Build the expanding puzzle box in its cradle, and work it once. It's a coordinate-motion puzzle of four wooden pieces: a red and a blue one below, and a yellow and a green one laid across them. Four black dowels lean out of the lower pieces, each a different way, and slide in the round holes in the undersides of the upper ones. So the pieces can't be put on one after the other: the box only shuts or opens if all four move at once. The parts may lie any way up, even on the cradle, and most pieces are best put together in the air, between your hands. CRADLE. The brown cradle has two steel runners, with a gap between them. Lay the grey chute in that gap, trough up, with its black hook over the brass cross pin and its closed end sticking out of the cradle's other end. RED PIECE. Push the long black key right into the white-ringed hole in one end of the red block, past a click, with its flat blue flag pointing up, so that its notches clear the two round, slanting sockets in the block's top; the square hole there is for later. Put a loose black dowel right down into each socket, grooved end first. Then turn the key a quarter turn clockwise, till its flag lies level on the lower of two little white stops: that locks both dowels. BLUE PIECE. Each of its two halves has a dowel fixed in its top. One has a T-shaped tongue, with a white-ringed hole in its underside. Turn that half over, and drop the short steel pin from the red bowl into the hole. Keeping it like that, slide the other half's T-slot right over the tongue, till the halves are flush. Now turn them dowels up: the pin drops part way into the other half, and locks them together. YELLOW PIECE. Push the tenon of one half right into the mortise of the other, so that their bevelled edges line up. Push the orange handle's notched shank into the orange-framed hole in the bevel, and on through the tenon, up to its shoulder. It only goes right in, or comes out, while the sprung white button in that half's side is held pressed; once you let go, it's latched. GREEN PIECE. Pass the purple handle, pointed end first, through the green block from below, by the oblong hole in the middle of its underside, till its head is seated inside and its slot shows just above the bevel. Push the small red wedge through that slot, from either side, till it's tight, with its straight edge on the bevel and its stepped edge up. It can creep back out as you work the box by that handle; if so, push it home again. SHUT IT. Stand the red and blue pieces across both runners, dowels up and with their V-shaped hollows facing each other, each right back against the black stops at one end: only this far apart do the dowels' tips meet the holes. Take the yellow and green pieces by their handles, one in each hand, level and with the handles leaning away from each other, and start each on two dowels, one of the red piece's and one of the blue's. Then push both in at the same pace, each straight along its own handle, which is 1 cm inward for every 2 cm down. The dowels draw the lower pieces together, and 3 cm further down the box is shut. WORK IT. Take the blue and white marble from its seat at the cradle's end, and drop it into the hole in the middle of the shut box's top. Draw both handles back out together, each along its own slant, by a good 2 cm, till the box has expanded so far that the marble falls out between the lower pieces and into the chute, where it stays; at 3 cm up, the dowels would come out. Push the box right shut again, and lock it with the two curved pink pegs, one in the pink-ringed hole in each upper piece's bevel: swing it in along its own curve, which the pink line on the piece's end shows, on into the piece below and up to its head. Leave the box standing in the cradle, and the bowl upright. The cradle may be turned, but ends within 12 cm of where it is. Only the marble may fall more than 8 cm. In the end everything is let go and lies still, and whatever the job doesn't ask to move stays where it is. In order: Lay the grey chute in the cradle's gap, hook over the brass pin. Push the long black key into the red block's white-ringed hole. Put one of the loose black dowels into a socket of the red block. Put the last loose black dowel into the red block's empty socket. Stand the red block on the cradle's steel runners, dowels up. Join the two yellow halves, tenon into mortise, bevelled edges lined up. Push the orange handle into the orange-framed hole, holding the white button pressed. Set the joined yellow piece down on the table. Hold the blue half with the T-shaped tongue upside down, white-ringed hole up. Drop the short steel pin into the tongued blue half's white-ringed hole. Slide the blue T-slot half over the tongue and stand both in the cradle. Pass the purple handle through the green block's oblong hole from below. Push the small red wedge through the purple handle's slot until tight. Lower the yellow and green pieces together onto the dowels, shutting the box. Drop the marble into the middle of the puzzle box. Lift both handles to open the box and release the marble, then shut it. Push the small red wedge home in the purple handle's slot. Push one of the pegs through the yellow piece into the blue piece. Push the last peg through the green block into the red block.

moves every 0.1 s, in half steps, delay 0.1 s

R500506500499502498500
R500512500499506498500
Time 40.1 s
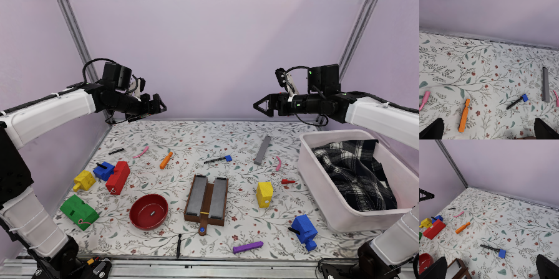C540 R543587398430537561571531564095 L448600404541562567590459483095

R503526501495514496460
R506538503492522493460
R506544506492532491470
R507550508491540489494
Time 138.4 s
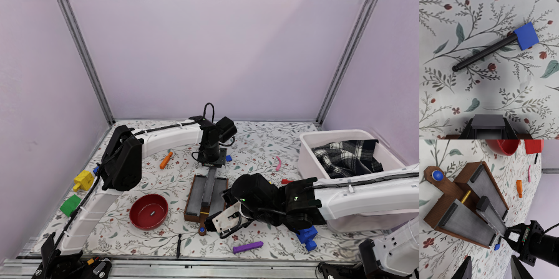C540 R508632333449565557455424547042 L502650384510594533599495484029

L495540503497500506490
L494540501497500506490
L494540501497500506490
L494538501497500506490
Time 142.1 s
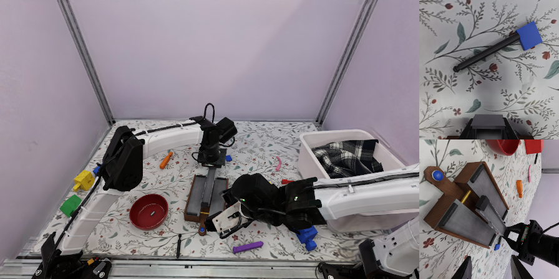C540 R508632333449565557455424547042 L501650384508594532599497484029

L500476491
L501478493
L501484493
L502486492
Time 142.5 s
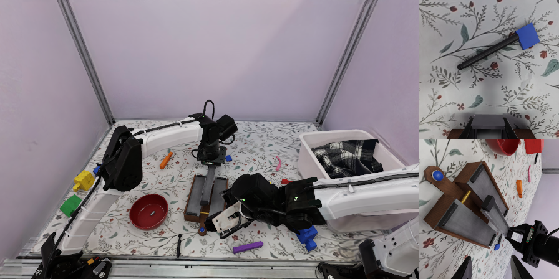C540 R508632333449565557455424547042 L501648384508594532599497484029

L503490494
L504492495
L504492495
L504492495
L504492495
L504492495
L504492495
L504492495
L504492495
L505492497
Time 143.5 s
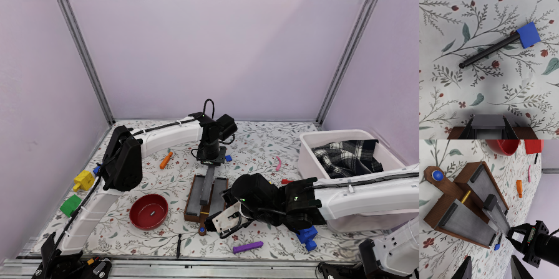C540 R508632333449565557455424547042 L500647383507595532599498484029

L505492497
L505496497
L504502495
L504502495
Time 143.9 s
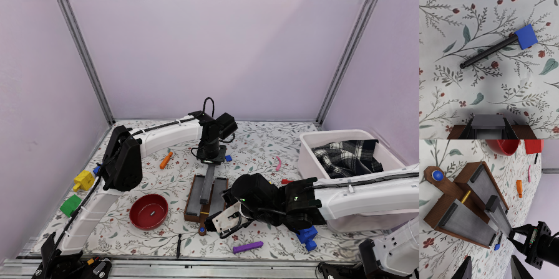C540 R508632333449565557455424547042 L500646383507595532599497484029

L504502495
L504502495
L504502495
L504502495
L504502495
L504502495
L504502495
L504502495
L503502498
hold
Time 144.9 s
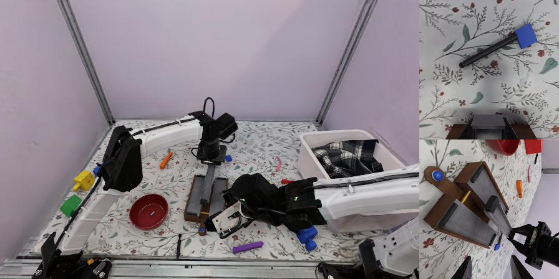C540 R508632333449565557455424547042 L501646383507595532599497485029

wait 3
L502504499
L500504500
L500506500
L500506500
L500506500
L500506500
L500506500
L500506500
L500506500
L500506500
L500506500
L500506500
L500506500
L500506500
L500506500
L500506500
L500504500
L500504500
hold
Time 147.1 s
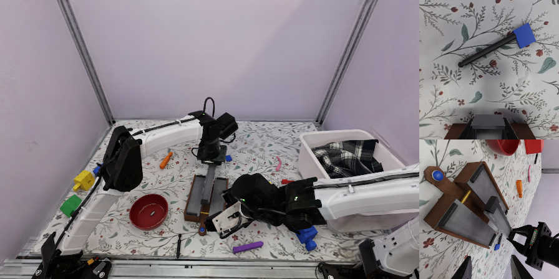C540 R508632333449565557455424547042 L501646383508595531599497485029

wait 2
L500502500
L500504500
L500508500
L500512500
L500514500
L500518500
L500520500
L497522499
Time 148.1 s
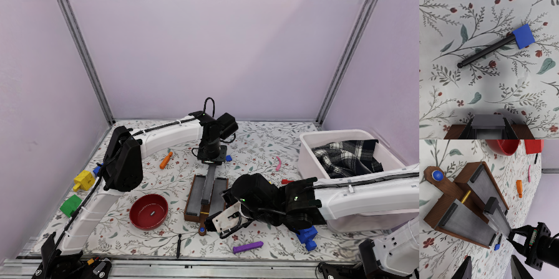C540 R508632333449565557455424547042 L501646383508594532599497485029

L496522497
L495522496
L495518496
L495518496
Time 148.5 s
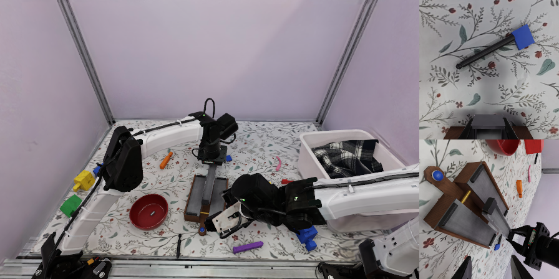C540 R508632333449565557455424547042 L502646383509594532599496485029

L495518496
L495516496
L495516496
L495516496
L495516496
L495516496
L496512497
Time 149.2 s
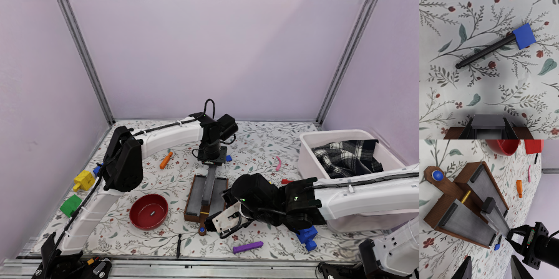C540 R508632333449565557455424547042 L502647383508594532599496485029

L500504500
hold
hold
L500500500
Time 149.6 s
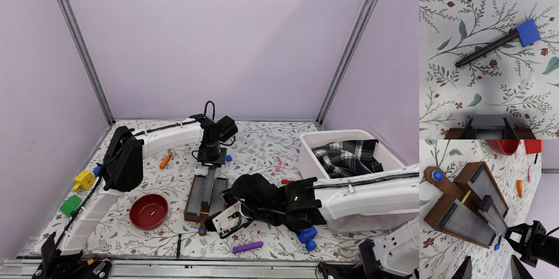C540 R508632333449565557455424547042 L501649383508595531599497485029

hold
L497502502
L491502505
L491504505
L491502505
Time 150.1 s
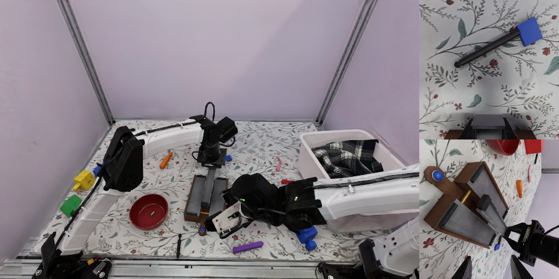C540 R508632333449565557455424547042 L501650383507595531599497485029

L494496506
L493496504
L500500500500500500490
hold
